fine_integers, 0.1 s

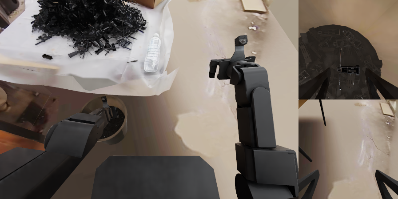R 601 -272 624, 84 -8 -54, -1 -99 13, 99. L 552 278 223, 37 10 -92, 26 -97 0, 61. Base. Camera 219 26 1017, 49 0 -87, 0 -100 0
60141,-27221,62380,26553,741,14464,9929,55161,27800,22325,-30073,-3995,-5942,6099,0,0,0

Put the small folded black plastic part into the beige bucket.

60160,-27227,62465,26555,739,14463,9929,55162,27808,22326,-30094,-3986,-5923,6300,-17,0,3
